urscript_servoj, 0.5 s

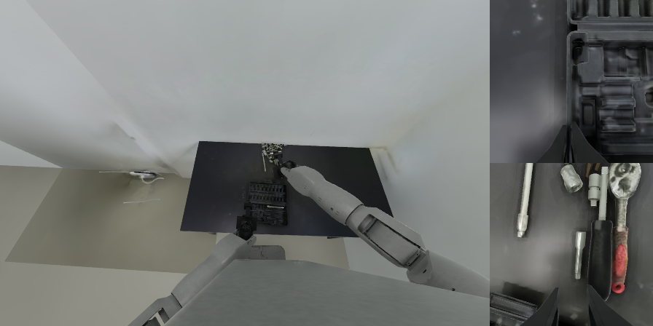R joints -24 -26 56 66 -63 -41 -24, 573 -133 64, 33 9 -94, 25 -97 0, 23. L joints -14 20 -43 -87 40 21 -38, 321 54 27, 53 -3 -85, -8 -100 -2, 4. Torso joints -37. Base. Head 0 63. Camera 162 57 976, 46 1 -89, 1 -100 -1
servoj([-0.4178, -0.4558, 0.9783, 1.1581, -1.0976, -0.7138, -0.4128]) # right
rq_move(191) # right
servoj([-0.2379, 0.3419, -0.7520, -1.5208, 0.6928, 0.3642, -0.6710]) # left
rq_move(244) # left
set_torso([-0.037])
set_base([0.000, 0.000, 0.0000])
set_head([0.0000, 1.0932])

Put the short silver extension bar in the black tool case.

servoj([-0.4356, -0.4209, 0.9918, 1.1041, -1.1724, -0.6710, -0.4724]) # right
rq_move(189) # right
servoj([-0.2369, 0.3424, -0.7515, -1.5257, 0.6994, 0.3653, -0.6592]) # left
rq_move(255) # left
